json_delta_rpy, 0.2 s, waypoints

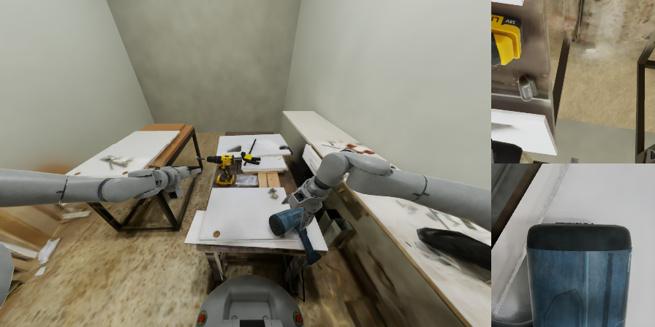R 417 -188 147, 14 17 -98, 88 44 20, 119. L 639 334 218, 84 -2 -54, -6 99 -14, 98. Base. Camera 50 25 704, 81 0 -59, 0 -100 0

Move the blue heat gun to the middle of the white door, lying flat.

{"right": {"position": {"x": 2.3, "y": -0.2, "z": -1.7}, "rotation": {"roll": -0.1, "pitch": -0.3, "yaw": -0.1}}, "left": {"position": {"x": 0.0, "y": 0.1, "z": -0.1}, "rotation": {"roll": 0.1, "pitch": 0.0, "yaw": 0.0}, "grip": 0.83}, "base": {"forward": -0.1, "left": 0.0, "turn_left": 0.0}}
